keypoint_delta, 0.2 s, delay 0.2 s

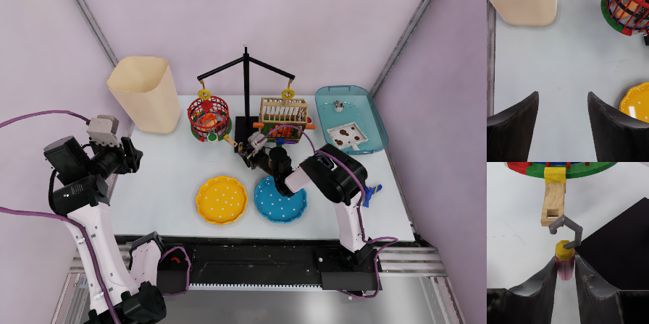R -29 770 509, -75 7 66, 66 -3 75, 16. L -342 564 375, 12 42 90, 99 0 -13, 48. Camera 849, -2 86 51, 100 3 0

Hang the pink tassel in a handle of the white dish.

R491494508510501511489502487 L500500500505500499496500501
